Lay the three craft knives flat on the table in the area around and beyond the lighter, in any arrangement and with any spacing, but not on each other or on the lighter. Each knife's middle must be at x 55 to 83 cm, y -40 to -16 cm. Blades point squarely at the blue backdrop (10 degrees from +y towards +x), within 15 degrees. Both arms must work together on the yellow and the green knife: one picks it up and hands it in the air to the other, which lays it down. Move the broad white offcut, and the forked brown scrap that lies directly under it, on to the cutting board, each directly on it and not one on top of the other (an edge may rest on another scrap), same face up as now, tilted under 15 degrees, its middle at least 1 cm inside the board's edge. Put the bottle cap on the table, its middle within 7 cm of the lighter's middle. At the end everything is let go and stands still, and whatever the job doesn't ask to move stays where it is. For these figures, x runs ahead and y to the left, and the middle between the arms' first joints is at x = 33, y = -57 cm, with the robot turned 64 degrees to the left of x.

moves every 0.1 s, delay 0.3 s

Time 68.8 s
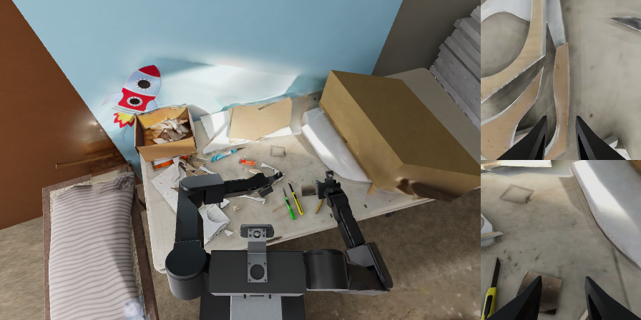C561 R589812392484558580598500520041e624784281 L522833391513596523546515413027e446758363

L499503501
hold
hold
hold
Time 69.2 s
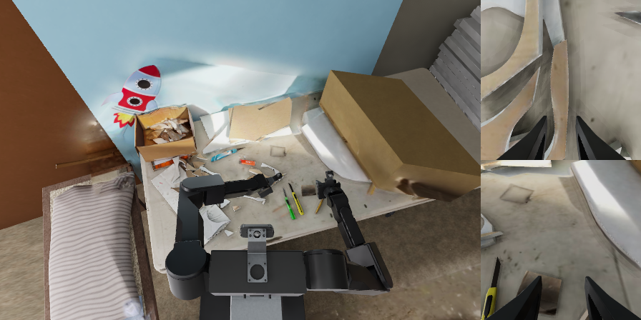C561 R589812392484558580598500520041e624784281 L522835391512597523546515413027e446759363

hold
L500499500500500500478
L500499500500500500478
L500499500500500500489
L500499500500500500495
